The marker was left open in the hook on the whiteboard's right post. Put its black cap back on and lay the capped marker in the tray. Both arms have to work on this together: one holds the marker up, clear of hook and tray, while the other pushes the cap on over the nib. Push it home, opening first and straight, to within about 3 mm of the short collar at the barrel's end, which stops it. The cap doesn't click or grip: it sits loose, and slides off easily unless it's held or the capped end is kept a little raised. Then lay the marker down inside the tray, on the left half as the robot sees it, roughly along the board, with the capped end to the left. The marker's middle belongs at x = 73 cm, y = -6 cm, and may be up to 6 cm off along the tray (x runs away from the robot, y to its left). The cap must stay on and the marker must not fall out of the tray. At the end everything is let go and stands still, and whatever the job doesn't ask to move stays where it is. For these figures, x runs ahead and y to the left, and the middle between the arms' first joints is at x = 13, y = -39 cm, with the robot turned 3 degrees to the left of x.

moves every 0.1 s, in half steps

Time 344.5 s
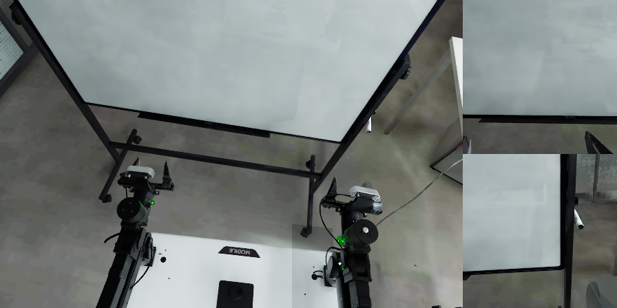C559 R596700348517502599598507483086 L441698363508496600600502492086

R504500505 L503500508498502504500
R504500509 L505500516499502508500
R510494520500500500500 L512494533498506517493
R515490526500498500500 L516486545501510524493
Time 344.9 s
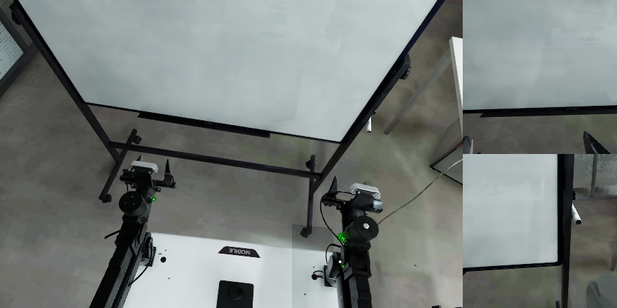C559 R598703350518507598598507482086 L442701367510503600599509490082

R520484537500498500491 L521482559501514532489
R522474546502498499491 L526480568502516536493
R514474532505498496495 L519480546503510525500
R519476536505498496494 L519494543503510525492
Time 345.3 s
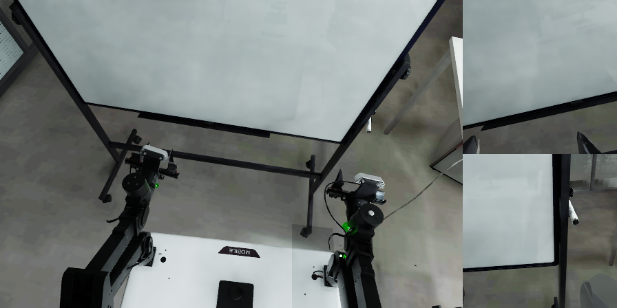C559 R602702357518511598598507481076 L446701378516509598595526482072

R529488549500498497494 L523510555498512531492
R521486539 L518506541501510524495
R520486537502498496494 L520510537502510526492
R527492547499498496494 L525526547498512531492
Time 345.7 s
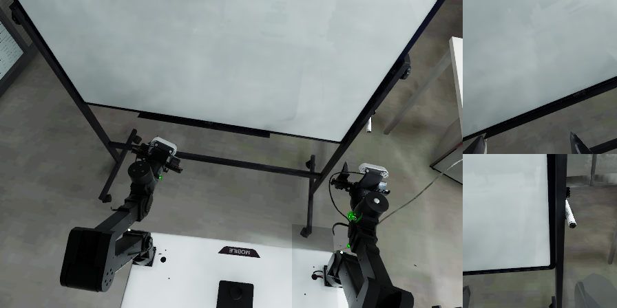C559 R608703365518514597598507481068 L449706386520516597588541475062

R524496539 L521522539499512526495
R523498538500498497495 L523522538501512524491
R529504546498498497495 L527530547499512528492
R523502538 L523524538499510526495
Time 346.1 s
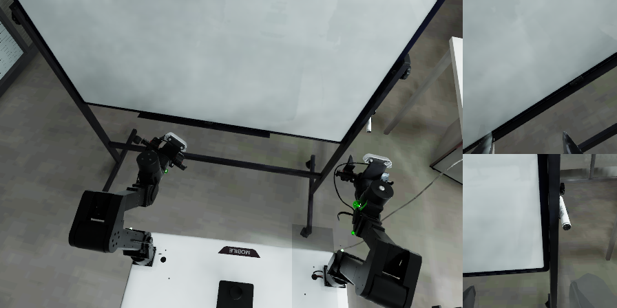C559 R613706373518518597598506480062 L453714394523524594577554467052

R523504538499498496495 L521526539497510527492
R529508546498498497495 L523534548498510531492
R526506538498500497500 L519530538497508527495
R526508538498500497495 L519530538497510527491
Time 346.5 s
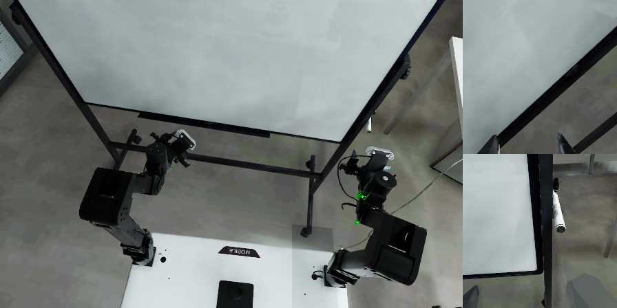C559 R618709380519522596598505480056 L457720402524531592565565461042

R531512545495500496495 L523536548495512531492
R525510537 L520536537493510525495
R525512537496498498495 L519538536495508526492
R529518543493498498495 L523542545494510532492
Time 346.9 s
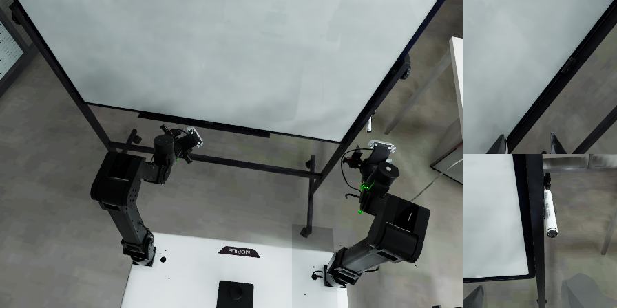C559 R624713388519525595598504479049 L460727410524539589550574454032

R525512537 L519536536495508526495
R525518537493498498494 L519538536493510528491
R529520543492498499495 L521544544493510530492
R525518534494500499500 L519536536493510525500
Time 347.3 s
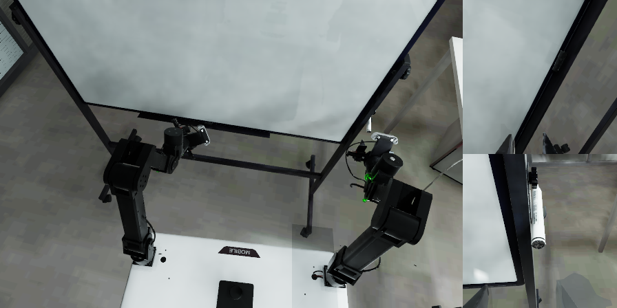C559 R630716395519529594598502479043 L464735418522547586533579448022

R523518535494498499495 L518538534493510528500
R529520543493498498495 L521542544493510530500
R525516537493500498500 L519538536492508526500
R509510516 L518538531492508526500
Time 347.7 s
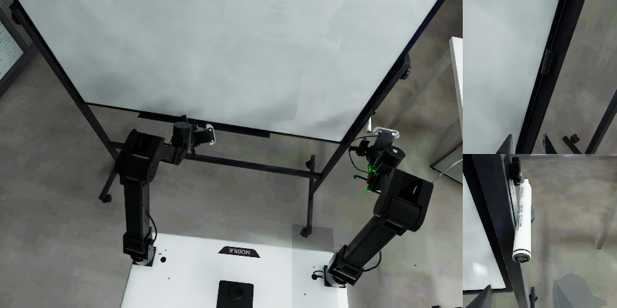C559 R635720401519533592598501479039 L467743426518554582517581443022

R502502503 L519538536493510528500
L518538534493510525500
L510524517495506516500
L509516516497504512500
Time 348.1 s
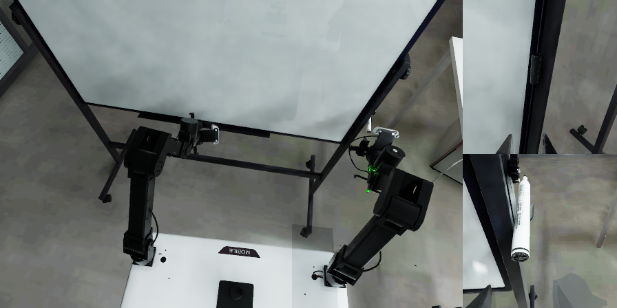C559 R635720402520533592598501479039 L470748431515559579504580440022

R500496503 L512514519497504512500
L510518517497504512500
L508516511497504512500
L507512510497504510500
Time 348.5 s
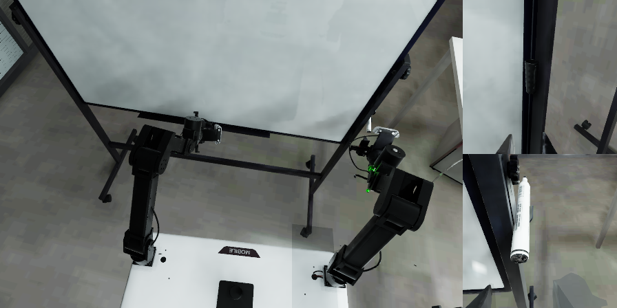C559 R635720402520533592598501479039 L471752434512562578496579438022

L507508510499504508500
L507510510498504507500
L507510510498502507500
L507508510498502507500
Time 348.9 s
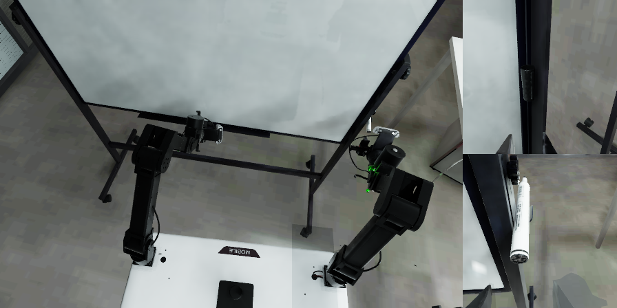C559 R635720402520533592598501479039 L472754436511563577491578438022

L506504505
hold
hold
hold
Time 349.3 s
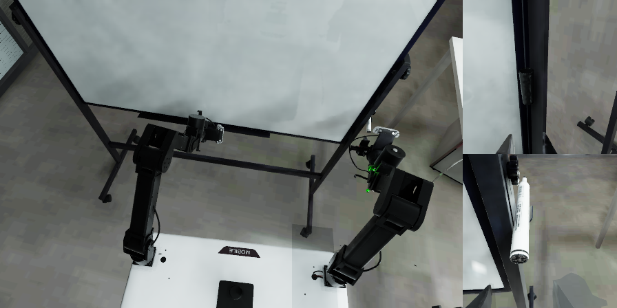C559 R635720402520533592598501479039 L473754437511564576490577437022

hold
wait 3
R499504508500498500500 L502502506
R499506516 L506506511
R497512530500494500500 L512516519500502500500
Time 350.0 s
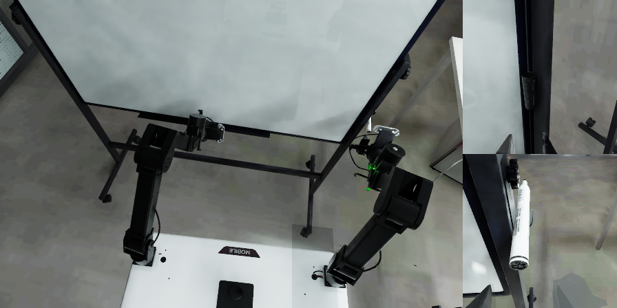C559 R635720404519533592598500479039 L474755438511563577490577438022

R496514538500494500500 L513522525
R495510526 L510516517
R496506525 L506512515
R502504526 L508512517500502500500
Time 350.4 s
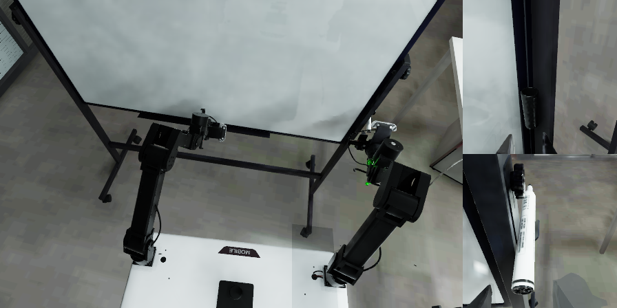C559 R635721410517532593598500482039 L476758442511563577489577438022

R501506524 L506514515
R500508513 L503510508
R501508512497500502489 L502506509
R502506513500500503489 L501506512
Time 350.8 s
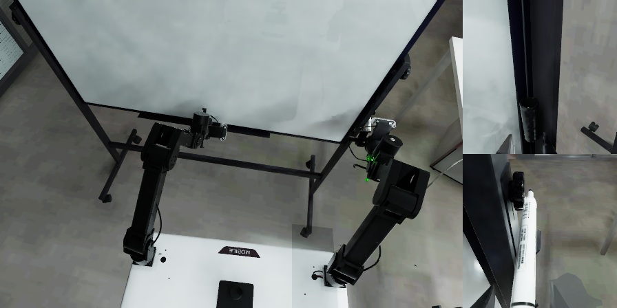C559 R636721413517533593598500482031 L476760444511563577489577438022

R501506514500500503494 L501510512
R500506510 L500508507
R499504506 L499506506500500500494
R500506503 L500508507500500500494
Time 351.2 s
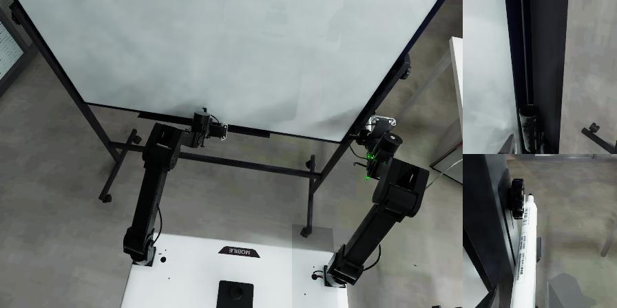C559 R636721415517532593598500482028 L477761446511563577489577438018

R500506500 L500508507
R500506500 L499504506
R498506501498500501472 L498502504500500500491
R498506501498500501472 L498502504500500500491
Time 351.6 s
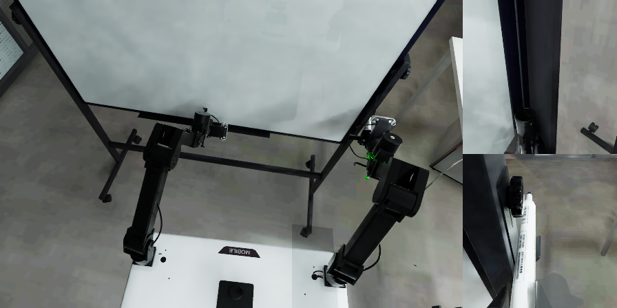C559 R636721415517533593598500482015 L477762446511564576488577437012

R500504500498500501486 L498500504
R499504498498500501486 L498500504
R497504500498498501486 L498498504
R499504498 L498498504502500499504
R497504500 L498498504
R497504500 L498500504
R497504500
R497504500
R497504500
R497504500
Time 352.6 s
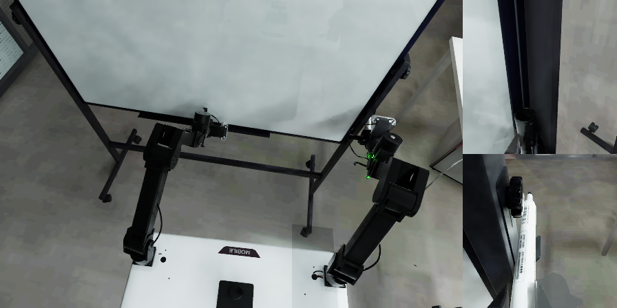C559 R636721415517533593598500482015 L477762446511564576488577437012

R497504500
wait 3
R498498497 L500496500
R498496494 L499494498
R496490478 L498490491
R491484462 L496484485
